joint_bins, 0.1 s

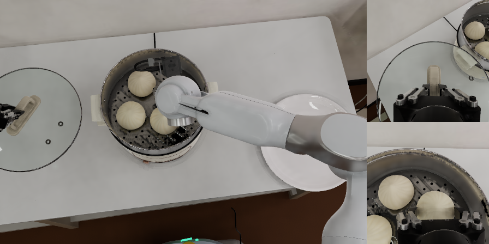R joints 24 74 -74 76 143 -19 60, 631 10 179, 44 2 -90, 7 -100 1, 72. L joints -84 -42 147 -89 -98 20 31, 551 398 308, 38 -26 -89, -56 -83 0, 18. Camera 188 18 1241, 31 -2 -95, -8 -100 0

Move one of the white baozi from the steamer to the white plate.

131 121 137 136 129 123 137 199 128 128 128 128 128 128 128 0
